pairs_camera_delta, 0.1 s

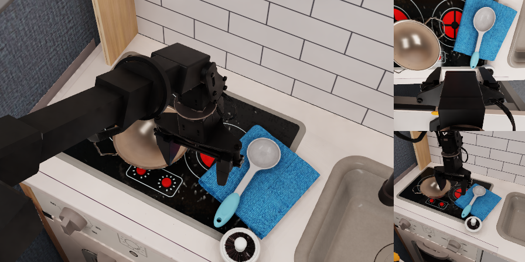R 1 35 591, 5 62 78, 89 33 -32, 56. Camera 595, 0 -55 -84

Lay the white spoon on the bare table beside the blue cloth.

position x=+7 y=+1 z=+3 rotation rx=+0.5 ry=-0.1 rz=+0.5 grip=-22
